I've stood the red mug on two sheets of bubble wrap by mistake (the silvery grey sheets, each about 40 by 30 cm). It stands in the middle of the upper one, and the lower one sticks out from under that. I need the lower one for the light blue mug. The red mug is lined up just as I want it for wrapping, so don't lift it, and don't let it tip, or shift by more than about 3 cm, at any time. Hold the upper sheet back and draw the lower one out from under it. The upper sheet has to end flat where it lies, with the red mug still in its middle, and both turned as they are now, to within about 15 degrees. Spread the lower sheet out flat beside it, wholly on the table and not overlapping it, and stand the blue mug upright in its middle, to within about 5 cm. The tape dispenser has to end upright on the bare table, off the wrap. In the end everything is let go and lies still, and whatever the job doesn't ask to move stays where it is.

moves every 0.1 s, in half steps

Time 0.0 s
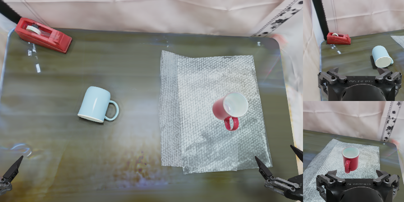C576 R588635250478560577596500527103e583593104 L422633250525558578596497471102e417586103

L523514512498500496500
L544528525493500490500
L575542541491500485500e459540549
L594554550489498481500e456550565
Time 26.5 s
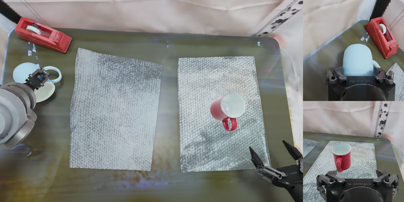C576 R592645254486558580599500517102e592588105 L425658298481586546567477571080e384599190

L574474493495462450490
L570474493495462450490e515512511
L570478491495462450490e506504506
L566478494495464452490
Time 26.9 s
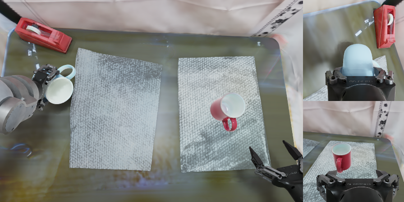C576 R592645254486558580599500517102e592588105 L440654295502592539532463587080e388604192

L572482491493464450490
L573488487493462450490e515520481
L571490489493462450490e512518473
L567492487493464452490
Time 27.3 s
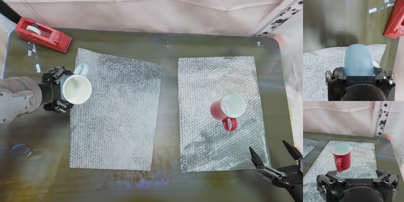C576 R592645254486558580599500517102e592588105 L456652292526589537493464593080e394609187

L571494487493464450490
L573496487493462448490
L571498487493462448490
L573500485493462448490
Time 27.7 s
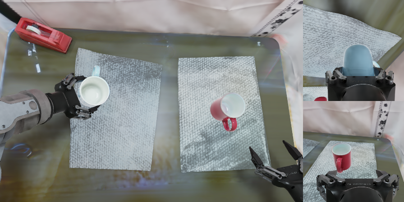C576 R592645254486558580599500517102e592588105 L471653290547578542456479587080e409621175

L567502487493464452490e645560424
L561502488493466454490e657548427
L545508491494476466490
L526518494497486480490
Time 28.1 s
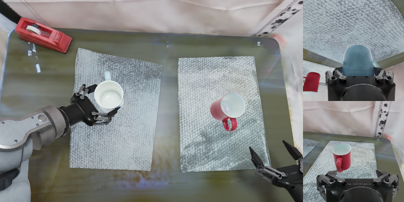C576 R592645254486558580599500517102e592588105 L482655288557566549436498577080e433629162

L512526499499494490490
L506536498e531502486
L500530500e524502492
L502524498
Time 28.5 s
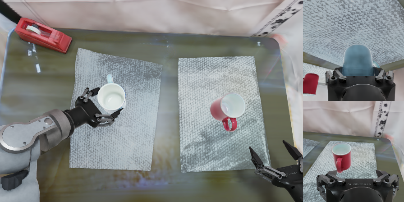C576 R592645254486558580599500517102e592588105 L483661287558565550435500576080e439629159

L500516500
L500510502
L502504502
hold
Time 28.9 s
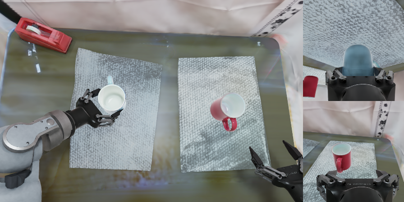C576 R592645254486558580599500517102e592588105 L483664287558565550435500576080e439629159

hold
L502496500
L502496500
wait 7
L500500500500500500523
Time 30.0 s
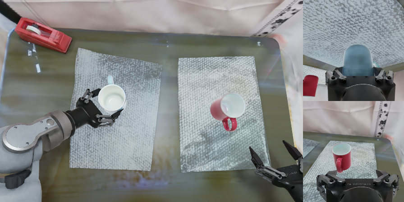C576 R592645254486558580599500517102e592588105 L483663287558564550435500576080e439629159

L500500500500500500523
L500500500500500500520
L498504500500500502507
L498504500
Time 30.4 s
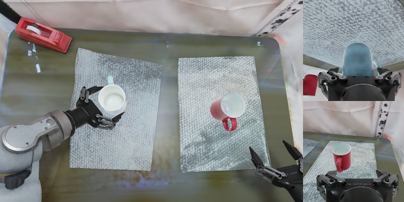C576 R592645254486558580599500517102e592588105 L483663287558564550435500576101e439629158

hold
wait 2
L485488487
L472472476
L453450463
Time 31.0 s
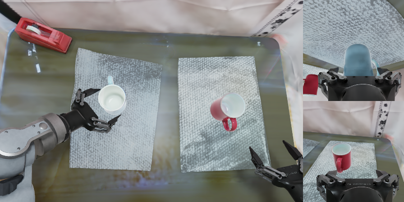C576 R592645254486558580599500517102e592588105 L480659284558564550435500576101e437628156

L445436456
L447436459
L456442467
L470456478
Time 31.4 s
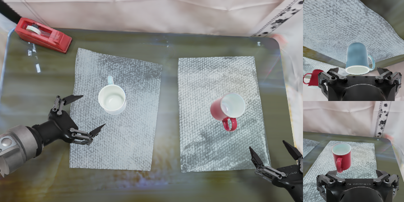C576 R592645254486558580599500517102e592588105 L470648276558564550435499576101e431626151

L481470487e498498494
L493486492e506500498
L498494498
hold
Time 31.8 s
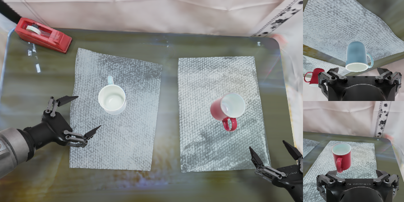C576 R592645254486558580599500517102e592588105 L469645275558564550435499576101e431626150

hold
hold
hold
hold
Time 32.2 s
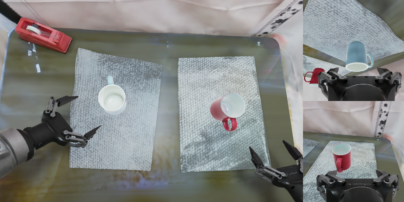C576 R592645254486558580599500517102e592588105 L469645275558564550435499576101e431626150

hold
hold
hold
hold
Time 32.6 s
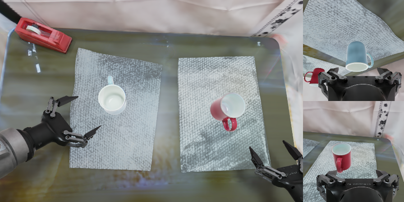C576 R592645254486558580599500517102e592588105 L469645275558564550435499576101e431626150

hold
hold
hold
hold
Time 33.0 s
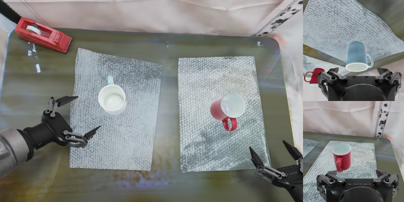C576 R592645254486558580599500517102e592588105 L469645275558564550435499576101e431626150

done
